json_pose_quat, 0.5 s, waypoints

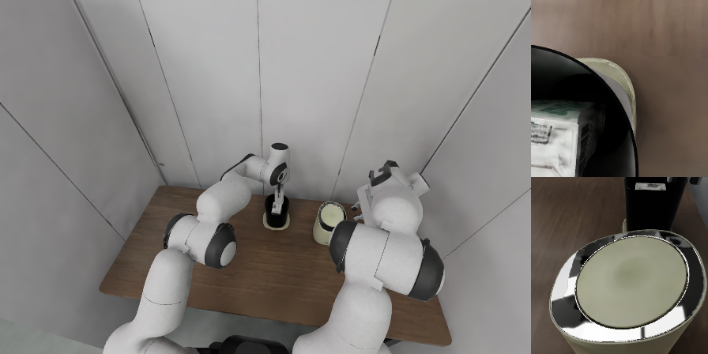R 504 -432 179, 4 64 -77, 100 -8 -1, 31. L 644 -119 132, -8 -4 -100, 99 -10 -8, 29. Camera -74 -61 1019, 69 1 -73, 0 -100 -1
{"right": {"position": [0.504, -0.432, 0.179], "rotation": [0.235, -0.692, -0.636, -0.247], "gripper": 0.031}, "left": {"position": [0.644, -0.119, 0.132], "rotation": [0.014, -0.741, -0.670, 0.043], "gripper": 0.029}}

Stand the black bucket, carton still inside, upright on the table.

{"right": {"position": [0.502, -0.431, 0.180], "rotation": [0.234, -0.692, -0.636, -0.249], "gripper": 0.030}, "left": {"position": [0.650, -0.105, 0.124], "rotation": [0.019, -0.735, -0.678, 0.017], "gripper": 0.030}}
